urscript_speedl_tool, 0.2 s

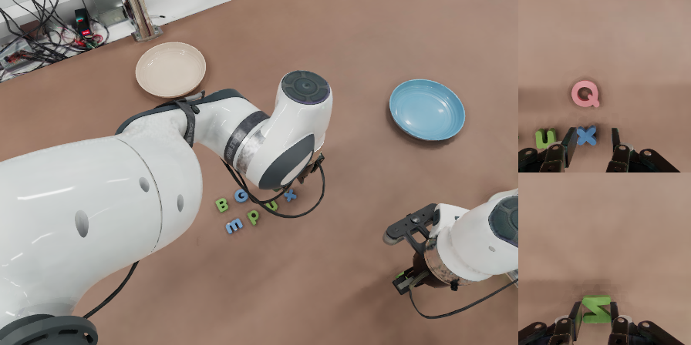R 317 724 91, 0 100 -6, 88 2 47, 31. L 83 716 307, 1 100 4, 87 -3 48, 37. Camera 759, 0 91 42, 100 -1 0

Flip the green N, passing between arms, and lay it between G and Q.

speedl(in_tool([0.146, -0.083, -0.081, 0.58, -0.04, 0.60]), a=5) # right
rq_move(254) # right
speedl(in_tool([0.043, -0.038, -0.090, -0.67, 0.02, 0.01]), a=5) # left
rq_move(139) # left
